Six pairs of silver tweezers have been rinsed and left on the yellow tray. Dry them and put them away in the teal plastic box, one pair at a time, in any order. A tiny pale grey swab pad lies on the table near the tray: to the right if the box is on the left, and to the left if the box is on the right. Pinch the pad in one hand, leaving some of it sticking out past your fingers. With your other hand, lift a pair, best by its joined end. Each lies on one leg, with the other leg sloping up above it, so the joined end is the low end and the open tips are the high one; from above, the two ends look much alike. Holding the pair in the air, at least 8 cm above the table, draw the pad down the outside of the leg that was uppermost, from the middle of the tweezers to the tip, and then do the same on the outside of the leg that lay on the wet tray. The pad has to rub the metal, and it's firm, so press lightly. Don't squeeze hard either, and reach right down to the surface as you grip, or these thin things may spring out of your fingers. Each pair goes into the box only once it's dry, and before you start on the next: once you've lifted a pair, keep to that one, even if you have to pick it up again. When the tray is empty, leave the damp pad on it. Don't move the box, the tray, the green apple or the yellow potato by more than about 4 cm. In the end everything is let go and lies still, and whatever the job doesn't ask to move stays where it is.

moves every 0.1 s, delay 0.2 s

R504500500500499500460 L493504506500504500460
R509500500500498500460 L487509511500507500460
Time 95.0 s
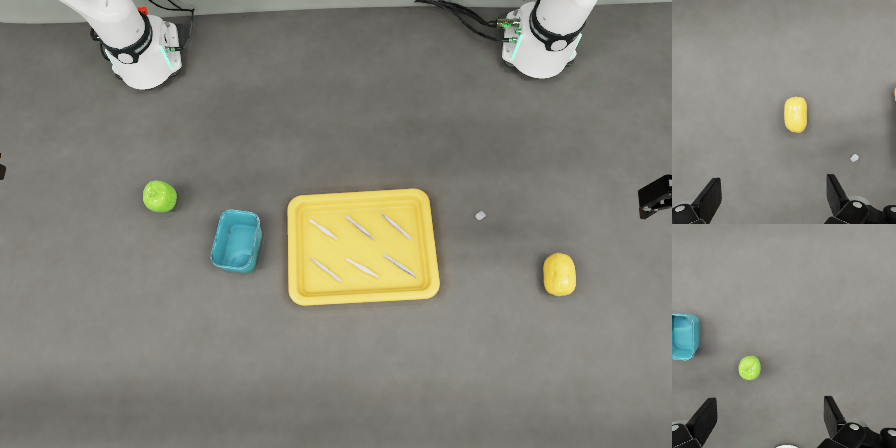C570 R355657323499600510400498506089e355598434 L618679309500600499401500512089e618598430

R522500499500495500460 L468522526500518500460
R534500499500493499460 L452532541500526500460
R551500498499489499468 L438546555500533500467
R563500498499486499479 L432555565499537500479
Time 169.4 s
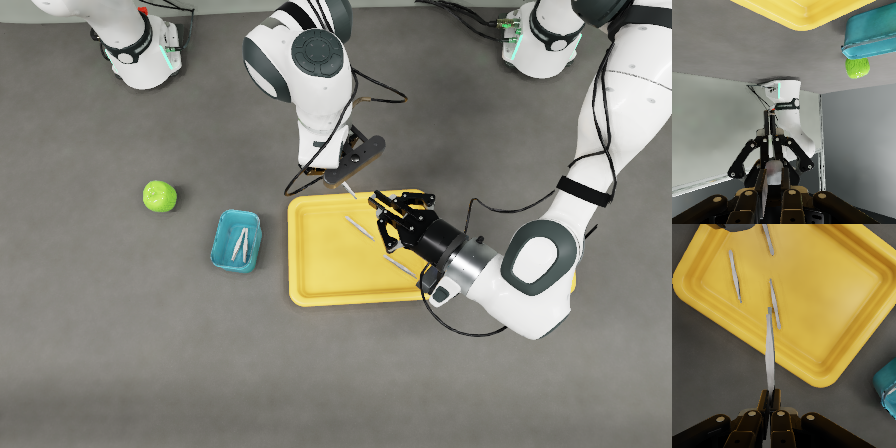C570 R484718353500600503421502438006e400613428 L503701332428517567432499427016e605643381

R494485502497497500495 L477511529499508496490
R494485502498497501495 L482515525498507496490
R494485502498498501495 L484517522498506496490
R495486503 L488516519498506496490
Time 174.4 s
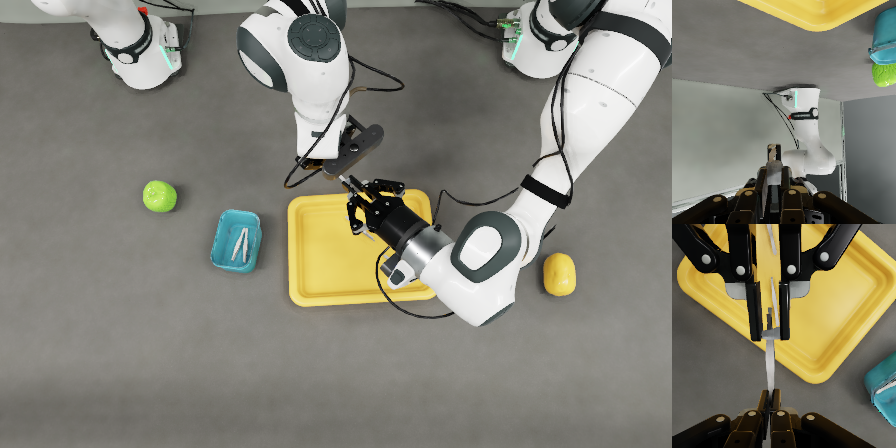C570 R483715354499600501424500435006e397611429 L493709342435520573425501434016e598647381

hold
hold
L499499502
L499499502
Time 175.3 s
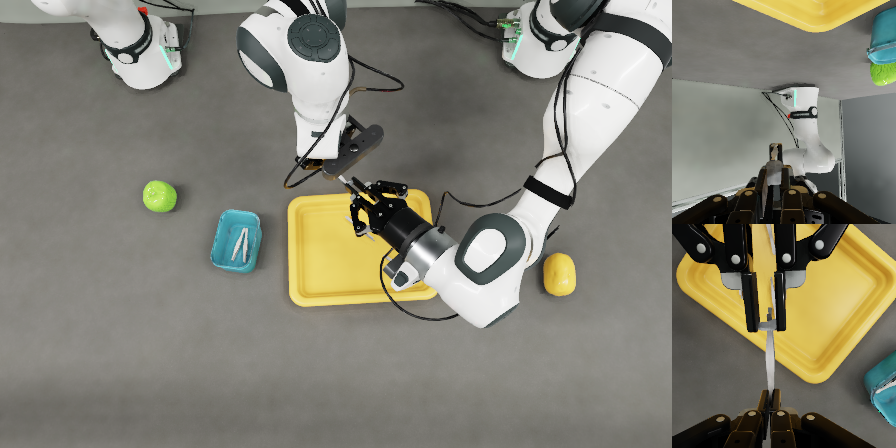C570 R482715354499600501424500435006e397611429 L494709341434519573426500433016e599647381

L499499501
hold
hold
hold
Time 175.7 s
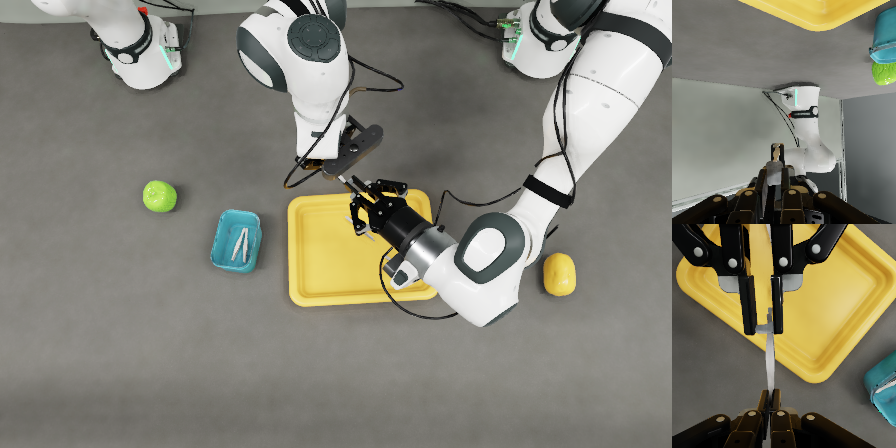C570 R482715354499600501424500435006e397611429 L494709342435519573425501433016e599647381

L501499497
L503499495500499500490
L507498491500498500490
L510497488500497500490
L515495483500496500490
L518494480500495500490
L520491479501495501490
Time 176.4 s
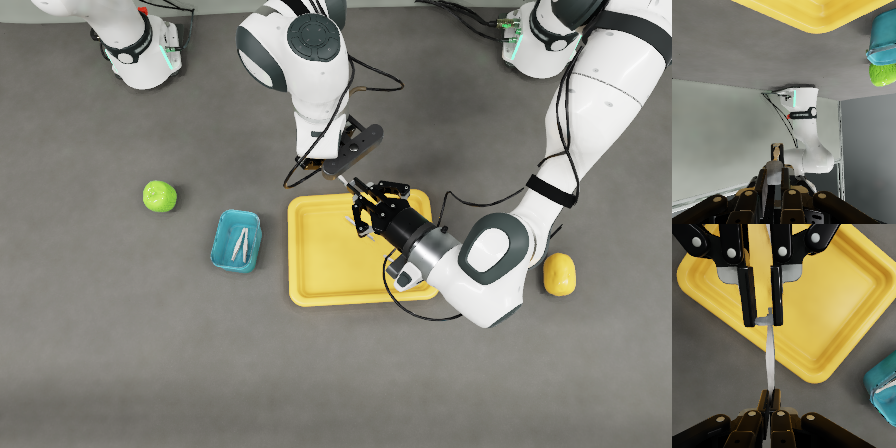C570 R482714354499600501424500435006e397611429 L496708340434520572426501432016e600646381

L520488480501495501490
L516485485501496501490
L513483489501497501490
L508483494
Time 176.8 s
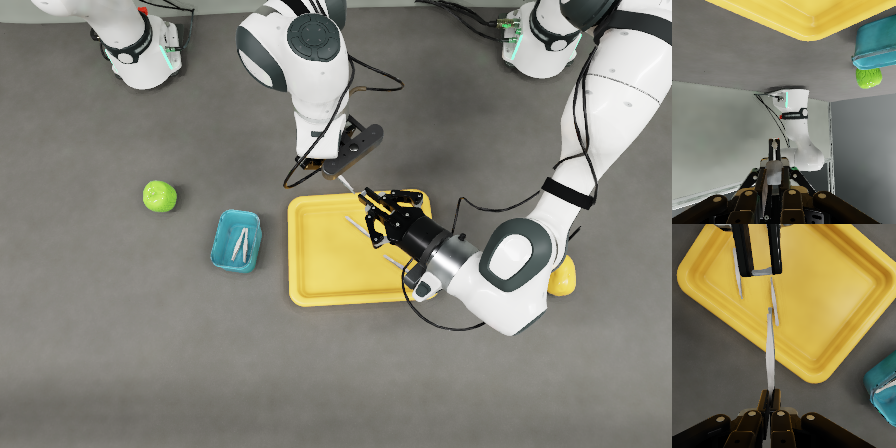C570 R482714354499600501424500435006e397611429 L501707334430520569430500429016e603645381

L505484497
L497491504502501500490
L491498510503502499490
L481500520503504499490
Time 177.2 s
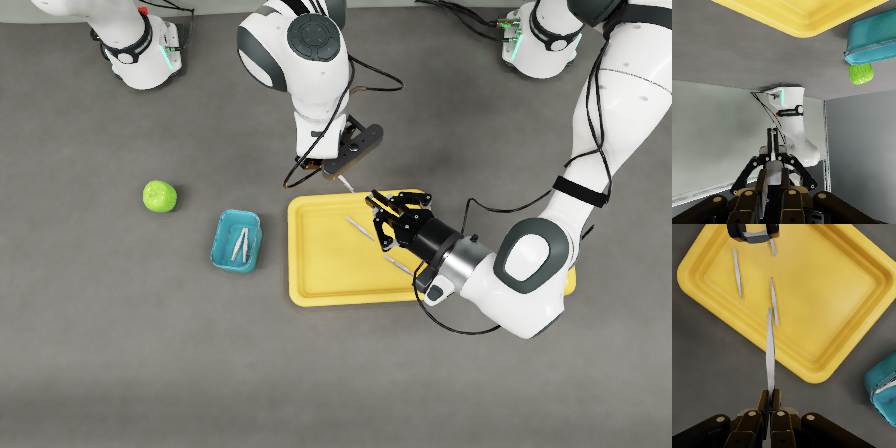C570 R482714354499600501424500435006e397611429 L503703332429520567431498428016e604643381

L472500528503506499490
L468501531502507499490
L468502530502507499490
L473506525501506499490
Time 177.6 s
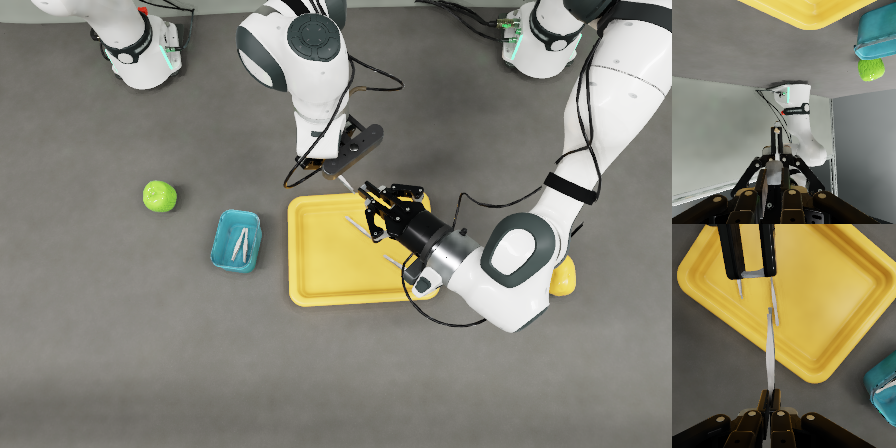C570 R482714354499600501424500435006e397611429 L499703337432519570428499431016e602643382

L478509520501504499490
L483511514501503499490
L487511511501503499490
L491509506
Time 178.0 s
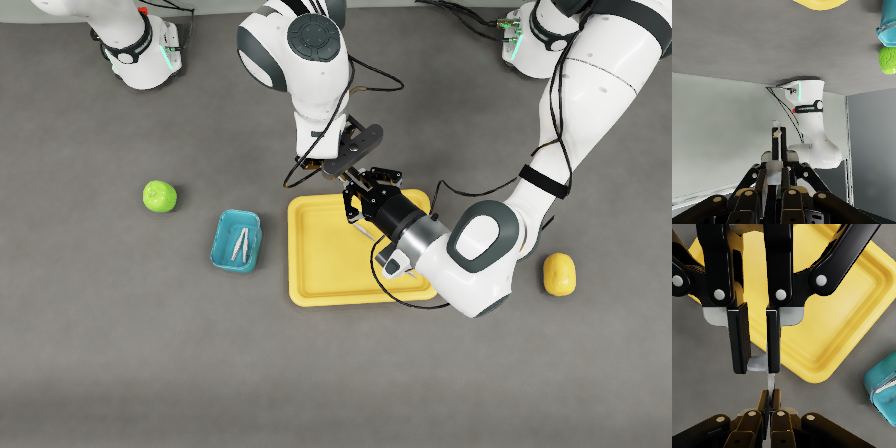C570 R482714354499600501424500435006e397611429 L491703347437519575424500435016e597643383

L493509503
L495508500
L496507498
L497506497
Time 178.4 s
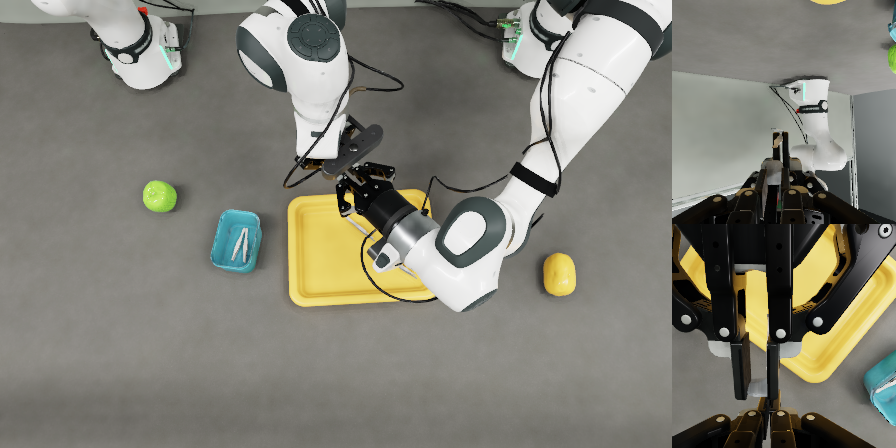C570 R482715354499600501424500435006e397611429 L488705350438518576422501437016e596643383

L497506497
L497506497
L497506497
L498505497
L499504497
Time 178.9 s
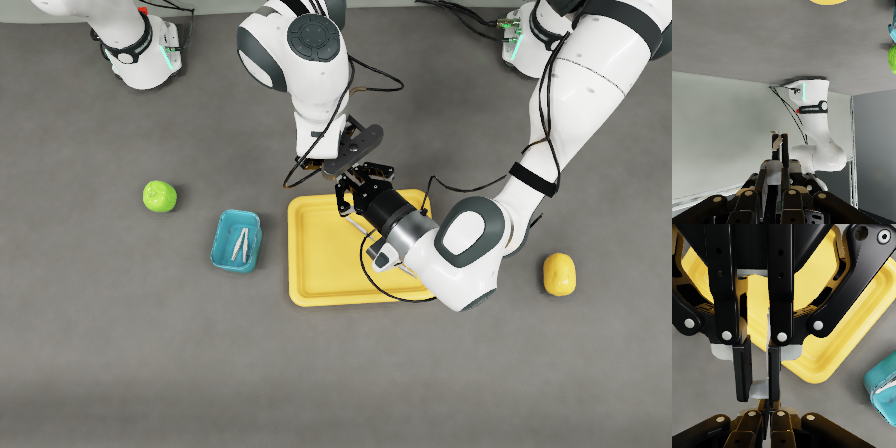C570 R482715354499600501424500435006e397611429 L488705350438518576423501437016e596643383

L501501496
L501500495
L501499496
L501498499
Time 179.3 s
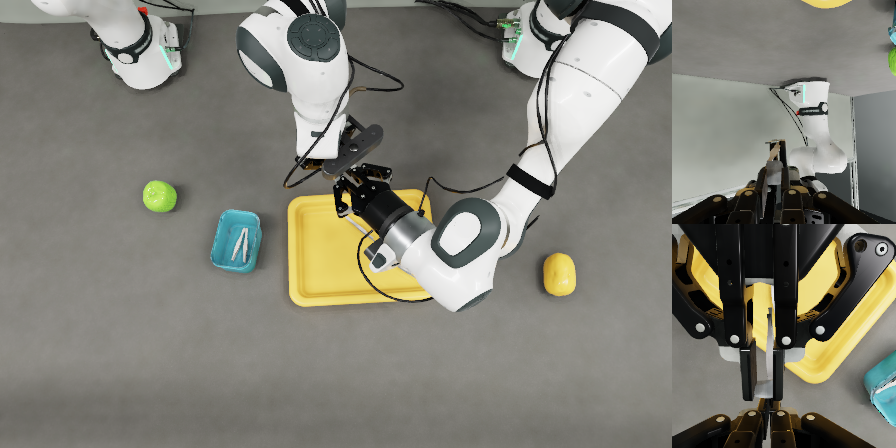C570 R482715354499600501424500435006e397611429 L487707350438519576422500437016e595645383

L500498501
L500499503
L501499503
L501500502
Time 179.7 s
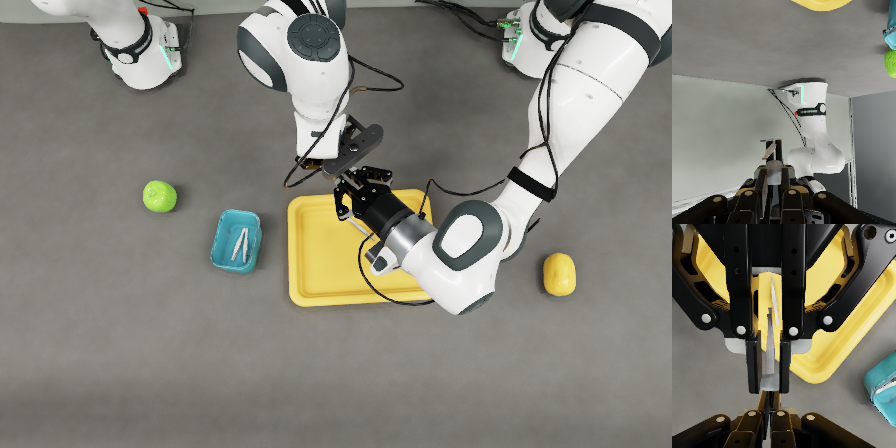C570 R482715354499600501424500435006e397611429 L487706348438519576423500437016e596645382

L501500502
hold
hold
hold
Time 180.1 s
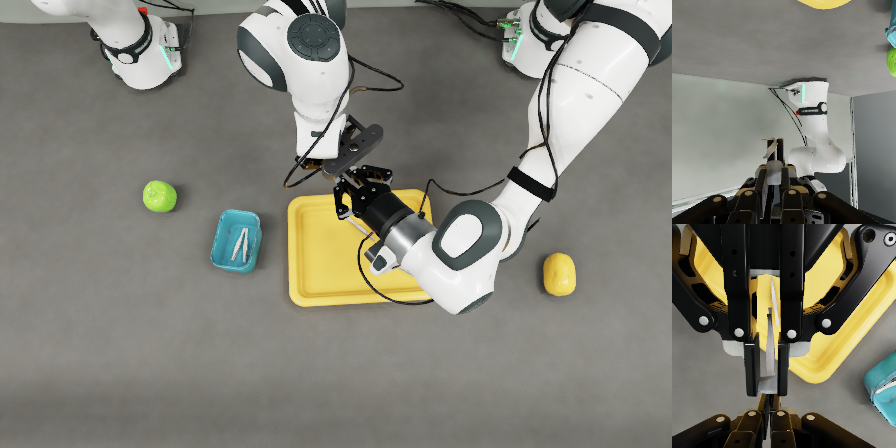C570 R482714354499600501424500435006e397611429 L488706349438519577422501437016e596646382

L500504501
L499508501
L499510501
L499510501
L499509500
L499508499
L500506497
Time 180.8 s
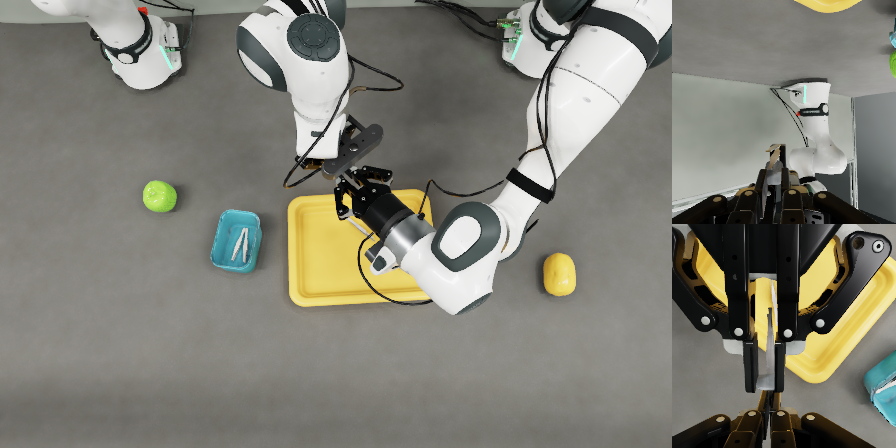C570 R482714354499600501424500435006e397611429 L488708350439518577422502437016e596646382

L501504495
L504503491498498500490
L507503488498498500490
L510503485498497500490
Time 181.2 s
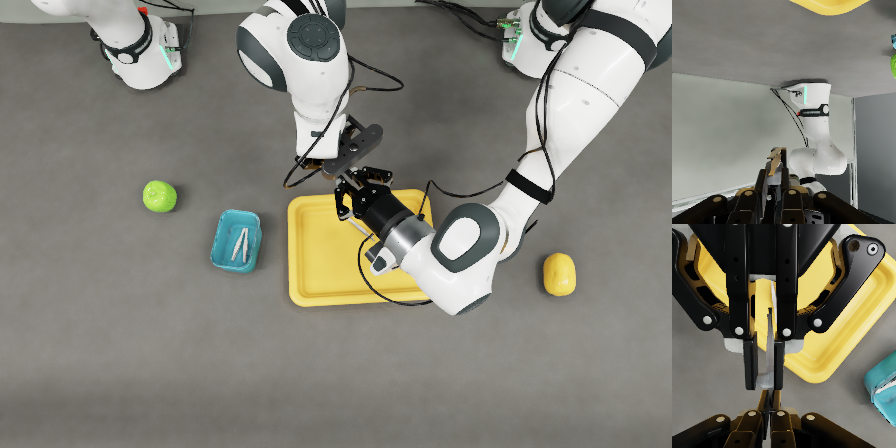C570 R482715354499600501424500435006e397611429 L488709349439518577422502437016e596647382

L512502484498497501490
L512502484498496501490
L511502485499497501490
L509502488499497501490
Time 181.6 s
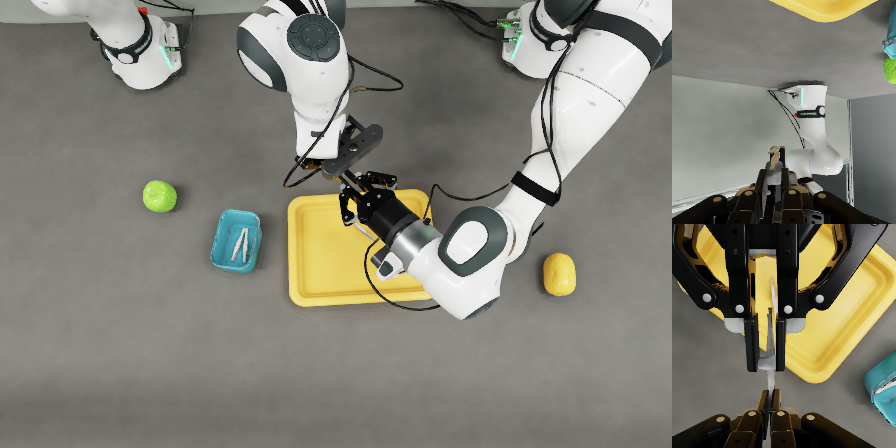C570 R482715354499600501424500435006e397611429 L490709346437519576423502436016e597647381

L507501491
L504501494
L502501496
L501501497
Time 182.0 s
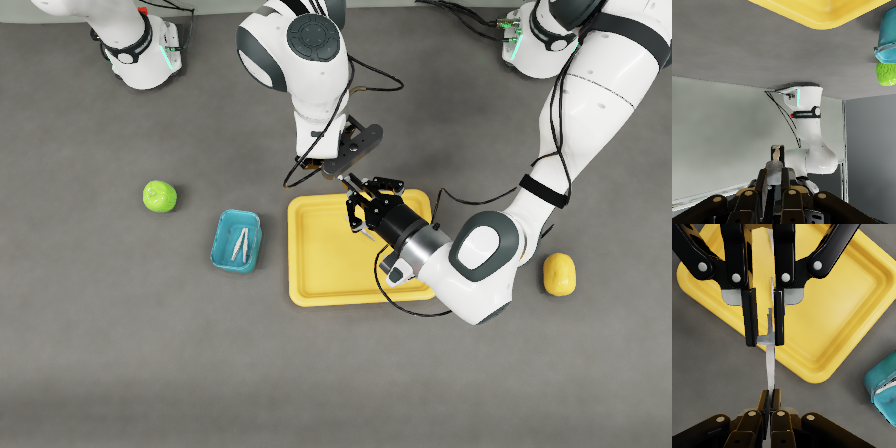C570 R482715354499600501424500435006e397611429 L493709343436519574425502434016e598647381

L501501497
L501501497
L500501498
L500501498
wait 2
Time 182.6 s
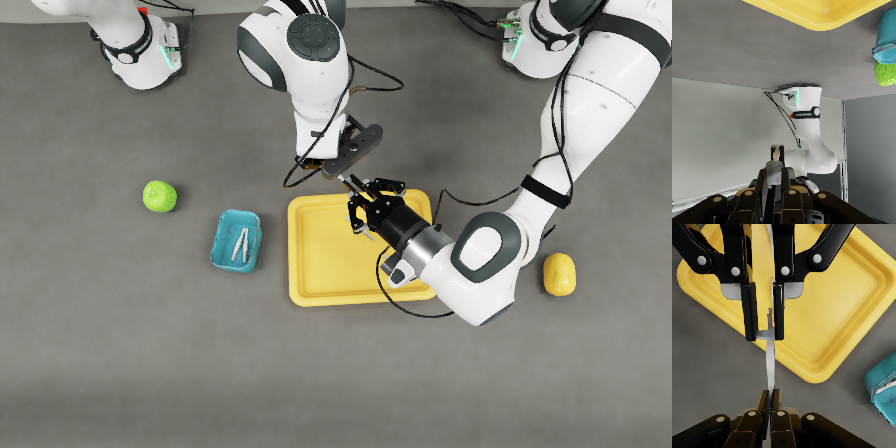C570 R482715354499600501424500435006e397611429 L493709343435519574425501434016e599647381

hold
L501500497
L503500496500498500490
L506499492
